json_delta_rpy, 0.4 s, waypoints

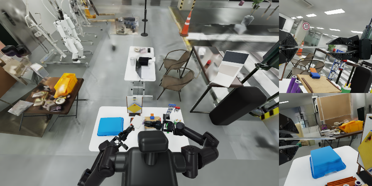R 376 -8 331, 21 93 -30, -22 -26 -94, 26. L 354 125 303, 74 -67 2, -22 -26 -94, 4. Camera -81 67 1420, 62 -1 -79, 1 -100 2

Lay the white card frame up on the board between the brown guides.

{"right": {"position": {"x": 12.9, "y": 33.6, "z": -9.0}, "rotation": {"roll": 0.1, "pitch": 0.2, "yaw": 0.6}}, "left": {"position": {"x": 0.6, "y": 0.7, "z": -0.1}, "rotation": {"roll": 0.5, "pitch": 0.1, "yaw": -0.2}, "grip": 0.00}}
